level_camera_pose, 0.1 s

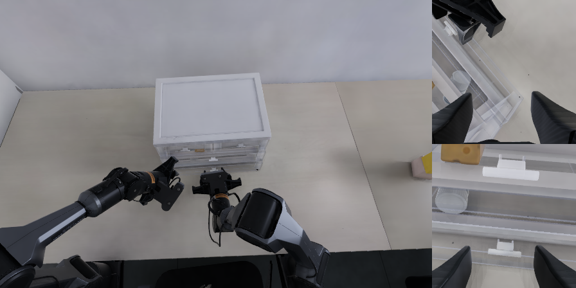R -10 850 314, -14 50 85, 99 -2 17, 55. L -147 758 255, 30 89 34, -59 45 -67, 51. Camera 888, 0 89 45, 100 0 0
R498712328486550585599498517055 L463690314530589534441545433051

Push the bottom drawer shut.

R497712334486549586598497518056 L463689314530588536443547432052
